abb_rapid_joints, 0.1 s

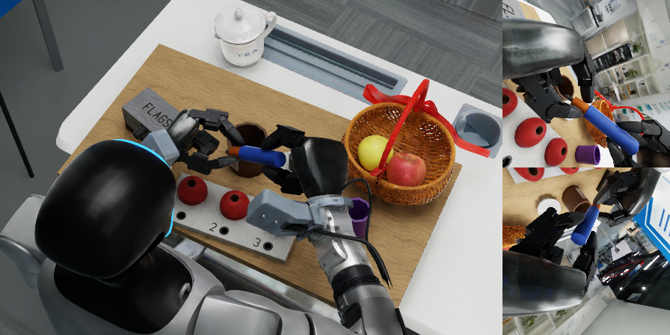R joints -34 -52 47 -9 2 -6 -26, 310 -22 226, 25 76 -61, 59 38 71, 21, tips 13 73 133, 9 99 126, -39 46 65. L joints -7 12 -12 -7 5 6 6, 319 37 189, 24 -94 -23, -91 -14 -39, 15, tips 1 -72 122, 5 -99 123, -41 -44 58. Camera -313 -317 1216, 50 26 -83, 46 -89 0
T_ROB_R: MoveAbsJ [-33.7,-52.2,46.9,-8.9,2.1,-5.8,-26.3], vmax, fine, tool0;
T_ROB_R: g_MoveTo 20.6;
T_ROB_R: Set_thumb [12.8,72.9,133.3];
T_ROB_R: Set_index [9.2,98.9,125.9];
T_ROB_R: Set_middle [-39.5,45.9,65.0];
T_ROB_L: MoveAbsJ [-7.3,11.7,-11.6,-7.2,5.0,5.9,5.8], vmax, fine, tool0;
T_ROB_L: g_MoveTo 15.0;
T_ROB_L: Set_thumb [0.5,-71.7,121.9];
T_ROB_L: Set_index [5.1,-98.8,123.1];
T_ROB_L: Set_middle [-41.1,-44.2,58.3];

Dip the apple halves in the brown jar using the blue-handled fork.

T_ROB_R: MoveAbsJ [-33.7,-52.2,46.9,-8.9,2.1,-5.7,-26.3], vmax, fine, tool0;
T_ROB_R: g_MoveTo 0.0;
T_ROB_R: Set_index [9.2,98.9,126.0];
T_ROB_L: MoveAbsJ [-7.4,11.7,-11.6,-7.2,5.0,6.0,5.9], vmax, fine, tool0;
T_ROB_L: g_MoveTo 51.3;
T_ROB_L: Set_thumb [0.3,-70.1,122.3];
T_ROB_L: Set_index [4.8,-99.8,123.4];
